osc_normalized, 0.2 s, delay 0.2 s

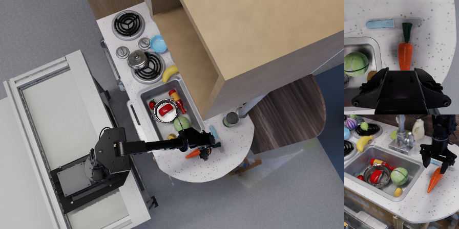R 329 -76 135, 1 -3 -100, -6 -100 3, 41. Camera 202 -130 1060, 9 21 -97, 91 -41 0

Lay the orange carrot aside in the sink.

[0.002, 0.002, -0.106, -0.001, -0.006, 0.001, -0.62]
